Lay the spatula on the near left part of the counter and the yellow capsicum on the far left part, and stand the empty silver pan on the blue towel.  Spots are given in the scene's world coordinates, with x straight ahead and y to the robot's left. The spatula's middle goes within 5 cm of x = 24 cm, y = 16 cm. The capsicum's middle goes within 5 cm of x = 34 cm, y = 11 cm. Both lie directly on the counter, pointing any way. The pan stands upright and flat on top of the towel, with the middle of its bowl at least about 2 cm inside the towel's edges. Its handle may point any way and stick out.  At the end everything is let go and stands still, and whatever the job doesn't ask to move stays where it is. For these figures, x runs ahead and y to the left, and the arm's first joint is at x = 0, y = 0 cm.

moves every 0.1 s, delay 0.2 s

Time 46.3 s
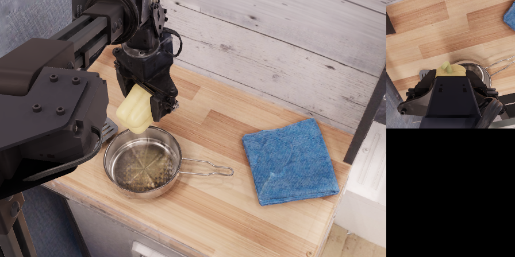C555 R490628353500600499429500570040

R500522515500508500490
R500524511499507500490
R500515509500504500490
R499512506
R500511504
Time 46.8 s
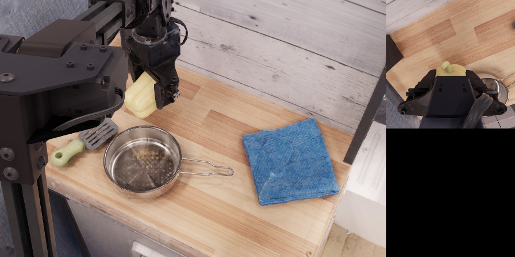C555 R491634361499600497439502579040

R500512502
R499510501
R499508501500501499490
R499506501
R498507501
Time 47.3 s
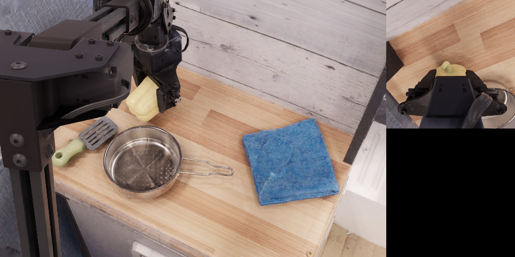C555 R491638363500600499439500580040

R499508501
R499506501
R499503500
hold
hold
